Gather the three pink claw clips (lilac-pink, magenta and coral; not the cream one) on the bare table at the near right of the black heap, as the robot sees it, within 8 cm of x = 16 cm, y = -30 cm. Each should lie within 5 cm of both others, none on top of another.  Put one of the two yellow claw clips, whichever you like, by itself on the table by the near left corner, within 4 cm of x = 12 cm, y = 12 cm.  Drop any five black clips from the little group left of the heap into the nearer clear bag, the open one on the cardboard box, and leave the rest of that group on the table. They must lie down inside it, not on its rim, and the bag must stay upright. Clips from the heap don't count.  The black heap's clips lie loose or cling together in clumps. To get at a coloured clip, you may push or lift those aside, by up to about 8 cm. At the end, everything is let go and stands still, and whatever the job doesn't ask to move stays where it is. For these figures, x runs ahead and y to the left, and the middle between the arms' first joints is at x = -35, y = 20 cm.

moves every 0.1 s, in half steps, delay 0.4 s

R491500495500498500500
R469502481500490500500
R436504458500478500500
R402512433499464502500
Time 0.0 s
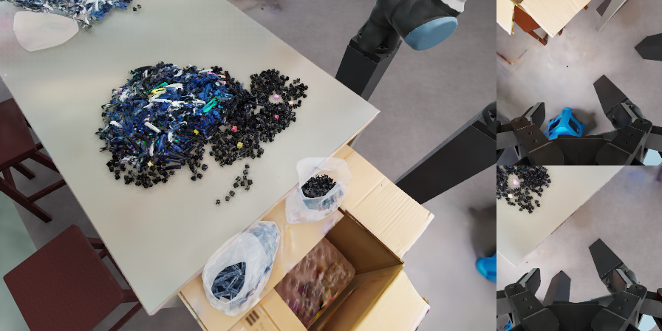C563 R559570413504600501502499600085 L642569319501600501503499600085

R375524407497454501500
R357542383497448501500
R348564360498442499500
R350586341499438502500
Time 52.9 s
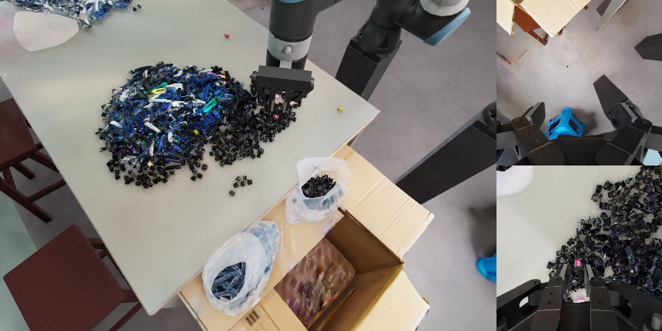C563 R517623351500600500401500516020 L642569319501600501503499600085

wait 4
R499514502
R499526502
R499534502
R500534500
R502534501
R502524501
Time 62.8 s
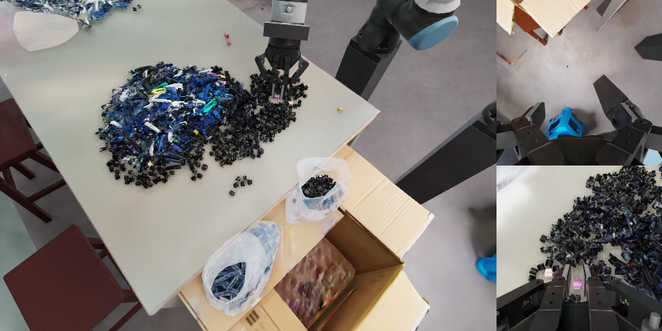C563 R518631366492586450401500515015 L642569319501600501503499600085

R501504514
R501502510
R500502504
hold
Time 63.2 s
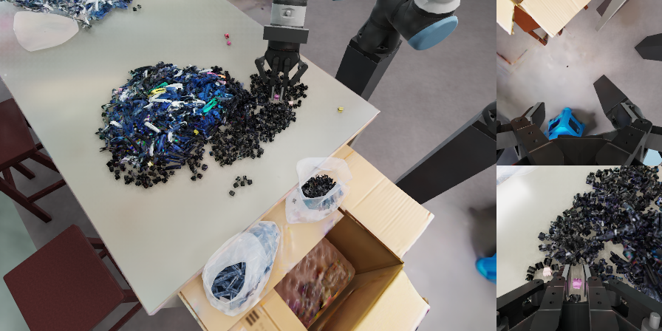C563 R518633367492586450401500515015 L642569319501600501503499600085

hold
hold
R502502501501500498485
R500500500501500498485
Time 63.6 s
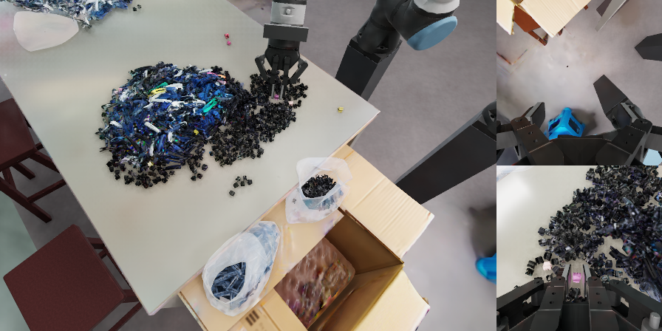C563 R518633368492586450401500515015 L642569319501600501503499600085

R500488500501500498486
R498476499500500500491
R492456514500500500491
R485442528499500502491
R484454525
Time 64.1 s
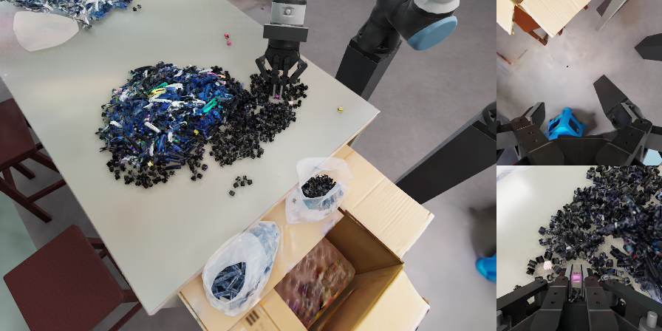C563 R519633369493587451401501515009 L642569319501600501503499600085

R492476511
R496494500
R496496500
R496496498
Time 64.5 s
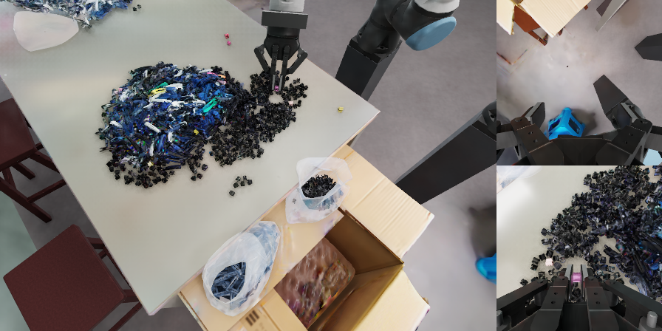C563 R517625372493587450401501515009 L642569319501600501503499600085

R498496499
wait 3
R483502523502506501491
R443508578502520501491
R399514656500540500491
R378520718500554500491
R389522745500556500491
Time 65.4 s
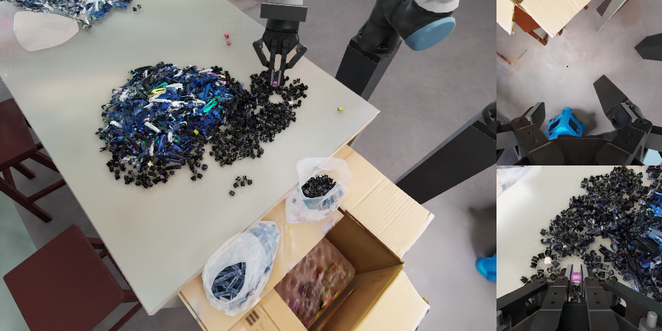C563 R516624373492586450401500516009 L642569319501600501503499600085

R418522724500550500491
R455516658500534500491
R485508574500518500491
R499502518
